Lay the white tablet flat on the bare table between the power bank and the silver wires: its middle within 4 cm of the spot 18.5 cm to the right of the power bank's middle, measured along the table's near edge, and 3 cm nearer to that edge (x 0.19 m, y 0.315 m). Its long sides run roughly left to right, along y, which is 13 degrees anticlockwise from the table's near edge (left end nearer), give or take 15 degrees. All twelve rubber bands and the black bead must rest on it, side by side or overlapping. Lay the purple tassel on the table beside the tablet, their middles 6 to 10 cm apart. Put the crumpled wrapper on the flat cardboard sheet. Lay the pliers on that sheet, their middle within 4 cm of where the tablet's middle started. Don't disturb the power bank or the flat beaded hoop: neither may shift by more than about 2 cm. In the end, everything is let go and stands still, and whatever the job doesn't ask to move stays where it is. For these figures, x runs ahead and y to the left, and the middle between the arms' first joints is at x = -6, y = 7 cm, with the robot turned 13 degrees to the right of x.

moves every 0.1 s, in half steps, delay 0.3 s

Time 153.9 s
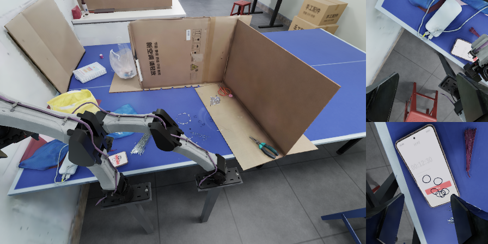C548 R408679357462593502503499600069 L367618333461583539571500571087

R500508502
R500508500
R500508500
R502508500
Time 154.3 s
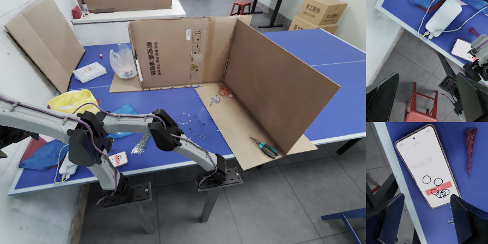C548 R408679357462592502503499600069 L367618333461583539571500571087

R506508512
R519508543503504495500
R541508589506506493500
R571502646509510490500
R606494691511514488500
R636470714514514493500
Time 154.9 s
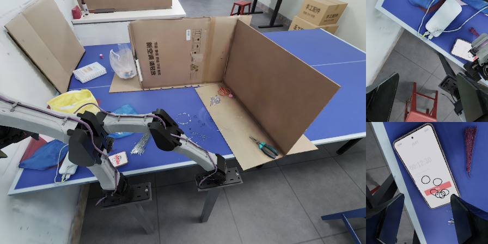C548 R409680359463593503504499600069 L367618333461583539571500571087

R663450718518512494500
R691448706518510494500
R716456687517508489500
R739472655514506485500
